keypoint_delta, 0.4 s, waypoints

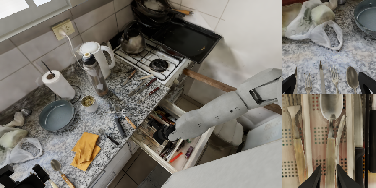R 95 867 252, -27 93 24, 67 0 74, 23. L -429 588 20, -61 60 52, 72 14 68, 89. Base. Head -43 58. Camera 745, 0 84 54, 100 0 0

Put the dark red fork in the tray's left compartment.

R523438496492500469491502493 L500500500497499497503501503
